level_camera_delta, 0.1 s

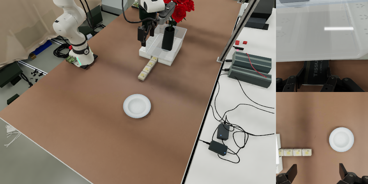R 37 446 622, 2 100 -2, -48 -1 -88, 88. L 264 847 1224, -27 82 -51, -88 1 47, 49. Camera 872, -2 81 58, 100 2 0

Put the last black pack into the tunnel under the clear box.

R500500500500500500499 L500502499500500501501
